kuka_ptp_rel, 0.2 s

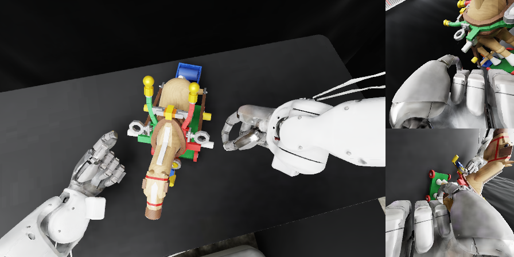R joints 127 -33 -56 110 -10 -21 -22, 411 -68 166, -20 60 -78, -79 37 49, 0, tips -33 -97 186, -33 -100 187, -18 -80 94, 2 -81 88, 23 -81 82. L joints 55 -55 -1 80 17 18 22, 480 182 165, 40 -78 48, 60 -18 -78, 0, tips -32 96 186, -35 101 187, -17 77 97, 3 78 91, 24 78 85. Camera 265 36 727, 33 -7 -94, -21 -98 0

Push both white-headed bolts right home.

R: PTP_REL {A1 -0.24, A2 2.68, A3 0.04, A4 -0.68, A5 2.28, A6 -1.05, A7 0.79}
L: PTP_REL {A1 0.82, A2 1.13, A3 0.46, A4 0.80, A5 0.44, A6 -1.31, A7 -0.38}
